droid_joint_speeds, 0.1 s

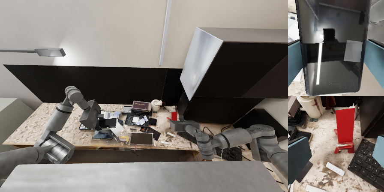R joints 148 -63 -19 116 5 -86 -73, 440 -255 154, 69 1 -72, 1 -100 -1, 82. L joints -120 -90 119 -101 -32 120 39, 415 277 178, -6 -22 -97, -99 -10 8, 74. Torso joints 51. Base. Camera 72 1 774, 71 -2 -70, -2 -100 2

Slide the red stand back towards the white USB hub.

[-0.26, 0.16, 0.10, 0.01, -0.19, 0.07, -0.15, 0.00, 0.00, 0.00, 0.00, 0.00, 0.00, 0.00, 0.00, 0.19, 0.000, 0.000, 0.000, 0.00]
